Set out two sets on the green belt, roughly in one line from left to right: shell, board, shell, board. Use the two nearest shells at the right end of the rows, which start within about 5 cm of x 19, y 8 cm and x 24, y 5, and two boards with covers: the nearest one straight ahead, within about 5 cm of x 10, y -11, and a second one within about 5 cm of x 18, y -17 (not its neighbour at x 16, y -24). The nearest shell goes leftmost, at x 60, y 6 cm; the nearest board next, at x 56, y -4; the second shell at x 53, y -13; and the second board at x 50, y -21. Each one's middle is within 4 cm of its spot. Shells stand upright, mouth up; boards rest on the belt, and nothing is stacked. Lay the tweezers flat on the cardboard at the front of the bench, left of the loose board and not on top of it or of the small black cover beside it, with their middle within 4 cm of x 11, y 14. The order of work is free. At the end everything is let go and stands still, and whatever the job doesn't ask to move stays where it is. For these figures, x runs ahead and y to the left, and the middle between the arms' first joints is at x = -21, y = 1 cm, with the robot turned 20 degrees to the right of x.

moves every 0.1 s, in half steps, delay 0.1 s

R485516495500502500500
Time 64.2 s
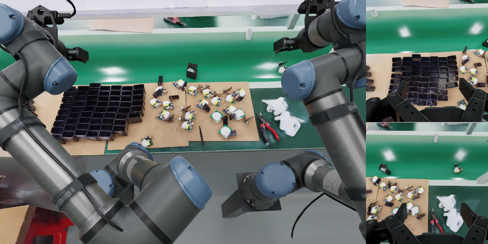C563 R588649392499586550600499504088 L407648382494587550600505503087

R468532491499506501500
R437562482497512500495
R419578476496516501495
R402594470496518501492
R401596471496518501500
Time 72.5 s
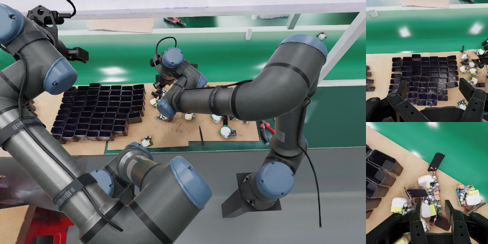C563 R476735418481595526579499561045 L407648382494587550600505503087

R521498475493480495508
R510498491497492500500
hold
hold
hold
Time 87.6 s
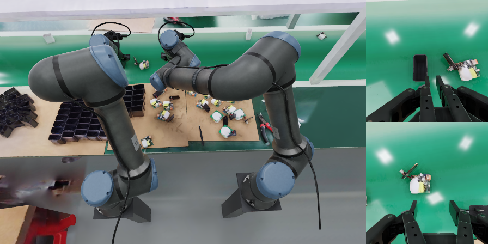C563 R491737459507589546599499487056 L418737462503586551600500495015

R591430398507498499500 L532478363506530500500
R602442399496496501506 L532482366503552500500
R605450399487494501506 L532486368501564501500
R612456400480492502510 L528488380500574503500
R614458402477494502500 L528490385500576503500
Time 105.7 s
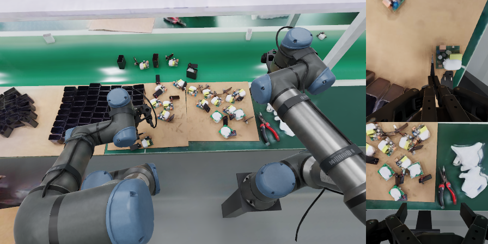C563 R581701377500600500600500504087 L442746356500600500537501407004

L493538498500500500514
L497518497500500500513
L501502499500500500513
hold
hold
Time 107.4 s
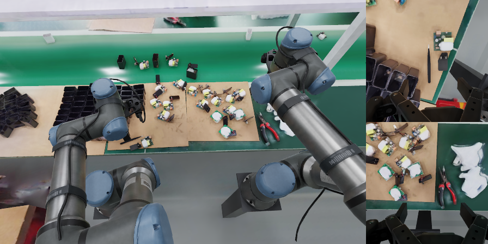C563 R581701377500600500600500504087 L436729354500600500536500407085

hold
hold
hold
hold
hold
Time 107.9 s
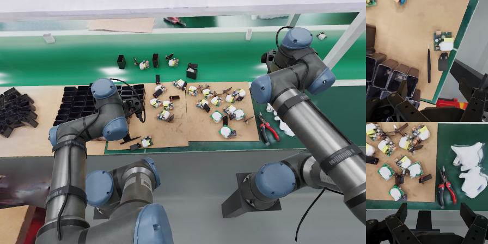C563 R581701377500600500600500504087 L436729354500600500536500407087

hold
hold
hold
hold
hold
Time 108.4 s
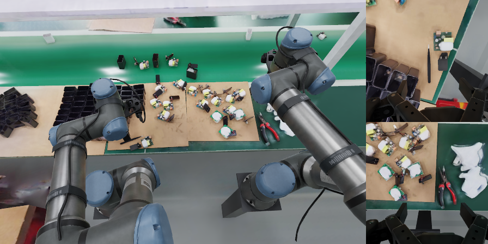C563 R581701377500600500600500504087 L436729354500600500536500407087

hold
hold
hold
hold
hold
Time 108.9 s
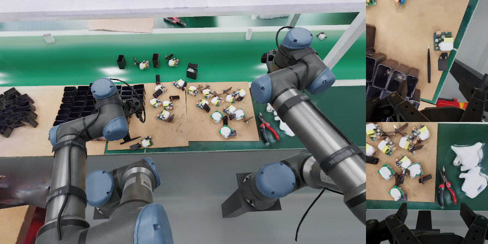C563 R581701377500600500600500504087 L436729354500600500536500407087

done
